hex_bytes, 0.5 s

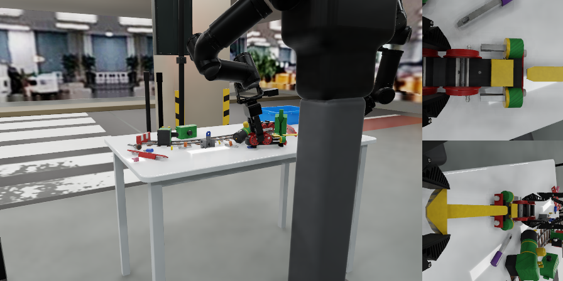R 479 286 1370, -85 51 -16, -18 1 98, 60. L 210 303 1320, 26 96 4, 18 -1 -98, 54. Camera 344, 0 23 97, 100 0 0

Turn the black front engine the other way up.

8168018667E67FC80AD10800800800800800800DFF
